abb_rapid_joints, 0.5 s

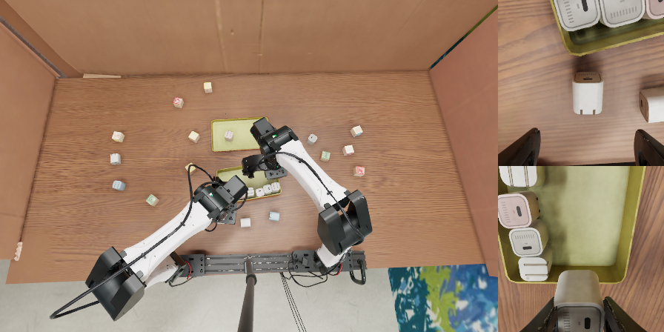R joints 29 107 86 -72 0 -70, 303 -88 111, 1 -1 -100, 99 16 1, 29. L joints -47 81 54 -63 -1 -40, 158 85 92, 0 1 -100, -13 -99 -1, 58. Camera 65 1 932, 29 -1 -96, -4 -100 0
T_ROB_R: MoveAbsJ [29.1,106.9,86.1,-71.9,0.2,-70.2], vmax, fine, tool0;
T_ROB_R: g_MoveTo 29.4;
T_ROB_L: MoveAbsJ [-46.6,81.3,54.4,-63.5,-0.6,-40.0], vmax, fine, tool0;
T_ROB_L: g_MoveTo 58.2;

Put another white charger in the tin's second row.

T_ROB_R: MoveAbsJ [29.3,108.7,83.9,-69.0,-0.5,-69.1], vmax, fine, tool0;
T_ROB_R: g_MoveTo 18.8;
T_ROB_L: MoveAbsJ [-46.2,82.1,54.6,-63.6,-0.6,-40.1], vmax, fine, tool0;
T_ROB_L: g_MoveTo 59.5;
